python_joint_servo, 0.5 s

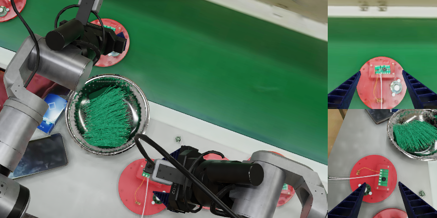R joints -30 -49 57 -120 -49 48 -103, 259 -8 51, 13 65 -75, 98 -21 -1, 69. L joints -51 22 -28 -53 32 44 81, 608 132 42, 63 -20 -75, -30 -95 0, 86. Camera 170 -17 1005, 24 0 -97, 1 -100 0
right.servo_j([-0.517, -0.860, 0.991, -2.089, -0.863, 0.833, -1.802])
right.gripper.move(0.069)
left.servo_j([-0.896, 0.386, -0.491, -0.917, 0.561, 0.764, 1.420])
left.gripper.move(0.086)

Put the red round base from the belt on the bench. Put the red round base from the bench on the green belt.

right.servo_j([-0.563, -1.017, 0.875, -2.327, -0.975, 0.937, -1.703])
left.servo_j([-0.824, 0.519, -0.453, -1.339, 0.546, 1.041, 1.301])
